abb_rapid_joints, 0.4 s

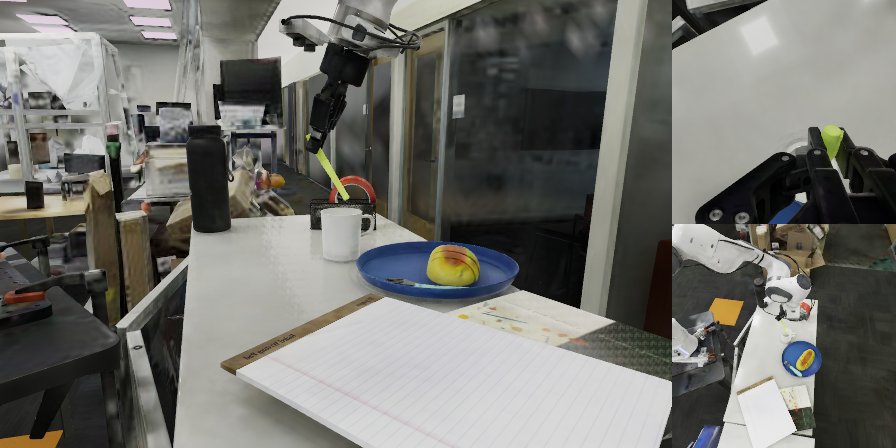R joints -10 28 -5 -101 18 112 31, 575 -89 196, -20 32 -93, 84 54 0, 15. Camera 34 -698 238, 68 70 -22, 72 -70 0
MoveAbsJ [-10.3,27.7,-4.7,-101.5,17.6,111.8,31.5], vmax, fine, tool0;
g_MoveTo 14.9;

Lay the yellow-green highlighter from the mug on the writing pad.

MoveAbsJ [-10.0,27.0,-5.1,-102.1,17.2,111.8,31.8], vmax, fine, tool0;
g_MoveTo 0.4;
